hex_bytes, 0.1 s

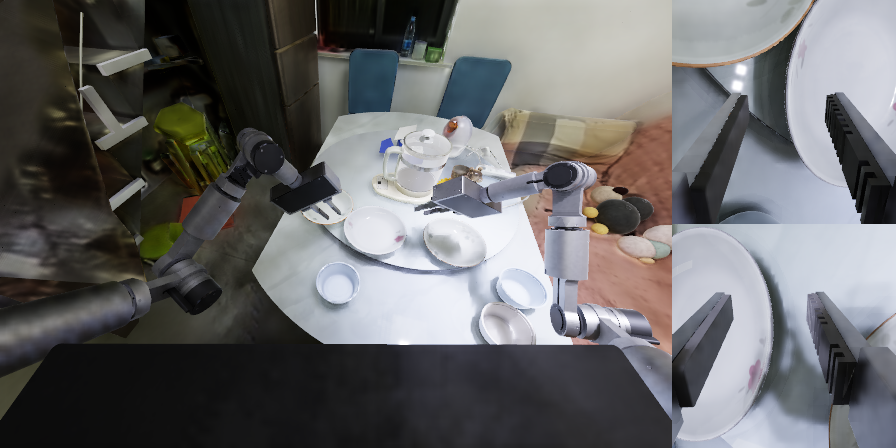R 259 495 466, -49 76 43, 86 50 9, 33. L -11 496 453, 48 86 19, 87 -49 3, 33. Base. Head 0 50. Camera 622, 0 77 64, 100 0 0

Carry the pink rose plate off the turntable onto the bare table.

7FF7F383A8267F67DFAFD7E380283E7E77EF7EBB1A800800800800800
